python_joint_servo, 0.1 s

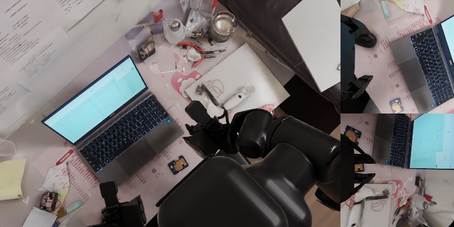R joints 46 -12 6 -145 -32 64 -30, 225 -172 97, 52 4 -86, 2 -100 -3, 29. L joints 28 31 -11 -138 32 89 9, 192 198 42, 18 -15 -97, -51 -86 4, 103. Camera 164 0 1205, 13 -12 -98, -70 -72 0
right.servo_j([0.800, -0.202, 0.111, -2.535, -0.553, 1.124, -0.516])
right.gripper.move(0.029)
left.servo_j([0.497, 0.535, -0.186, -2.406, 0.561, 1.559, 0.149])
left.gripper.move(0.103)

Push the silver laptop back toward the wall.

right.servo_j([0.710, -0.073, 0.108, -2.489, -0.602, 1.304, -0.614])
right.gripper.move(0.012)
left.servo_j([0.330, 0.437, -0.179, -2.119, 1.297, 1.561, 0.887])
left.gripper.move(0.104)
